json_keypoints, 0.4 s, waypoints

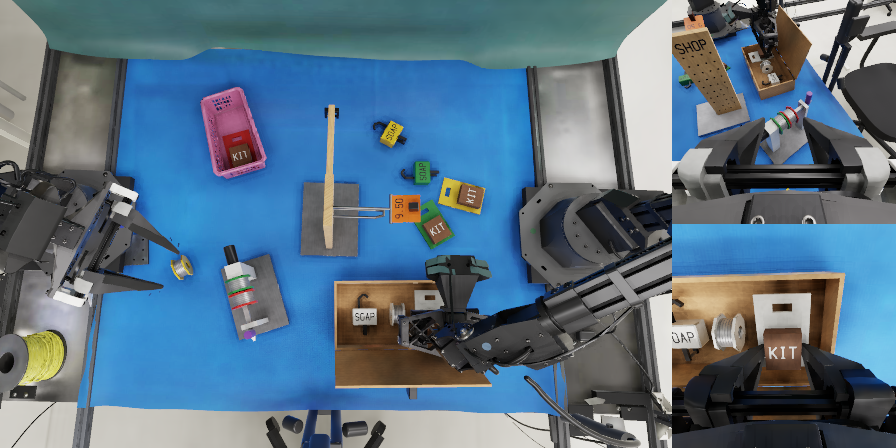R -166 -194 47, 12 0 -99, 2 -100 0, 37. L -94 213 248, -31 -84 -44, -94 35 1, 43. Camera -132 -15 771, 19 0 -98, 2 -100 1
{"right": {"points": [-180.2, -194.5, 166.5, -166.2, -165.6, 47.4, -165.2, -222.7, 47.3]}, "left": {"points": [-56.1, 314.0, 300.5, -123.3, 223.8, 248.3, -64.4, 202.0, 247.9]}}

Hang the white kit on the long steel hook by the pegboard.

{"right": {"points": [-171.7, -209.8, 212.6, -169.2, -162.1, 100.1, -160.8, -206.3, 90.9]}, "left": {"points": [-56.1, 314.0, 300.6, -123.1, 223.7, 248.2, -64.4, 202.0, 247.9]}}
